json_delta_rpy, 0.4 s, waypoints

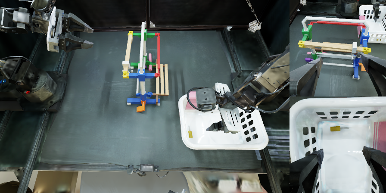R -177 -199 127, -3 36 -93, 100 2 -2, 59. L 27 180 300, 12 -93 -34, -99 -14 4, 59. Camera -399 -5 674, 50 2 -87, 1 -100 -2

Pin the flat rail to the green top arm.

{"right": {"position": {"x": 1.7, "y": -3.0, "z": -12.5}, "rotation": {"roll": -0.9, "pitch": -0.7, "yaw": -0.3}}, "left": {"position": {"x": 1.1, "y": -1.3, "z": -5.0}, "rotation": {"roll": 0.8, "pitch": -0.1, "yaw": 0.3}, "grip": 1.00}}
